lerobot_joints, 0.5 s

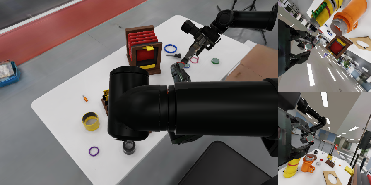R joints -39 -41 47 -78 -84 56 57, 391 -32 230, -10 100 -1, 34 3 -94, 57. L joints 91 139 34 -122 -159 0 -68, 384 -2 227, 71 -70 -1, 49 49 73, 40. Camera 73 535 789, 45 -44 -77, -70 -71 0
{"right_j1.pos": -39.1, "right_j2.pos": -41.3, "right_j3.pos": 46.7, "right_j4.pos": -78.5, "right_j5.pos": -83.9, "right_j6.pos": 55.5, "right_j7.pos": 56.6, "right_grip.pos": 61, "left_j1.pos": 91.1, "left_j2.pos": 139.1, "left_j3.pos": 34.2, "left_j4.pos": -122.4, "left_j5.pos": -159.1, "left_j6.pos": 0.3, "left_j7.pos": -68.2, "left_grip.pos": 43}

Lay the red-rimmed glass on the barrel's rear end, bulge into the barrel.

{"right_j1.pos": -38.7, "right_j2.pos": -40.2, "right_j3.pos": 46.5, "right_j4.pos": -79.2, "right_j5.pos": -84.9, "right_j6.pos": 55.3, "right_j7.pos": 54.3, "right_grip.pos": 60, "left_j1.pos": 91.1, "left_j2.pos": 139.1, "left_j3.pos": 34.2, "left_j4.pos": -122.4, "left_j5.pos": -159.2, "left_j6.pos": 0.3, "left_j7.pos": -68.2, "left_grip.pos": 0}
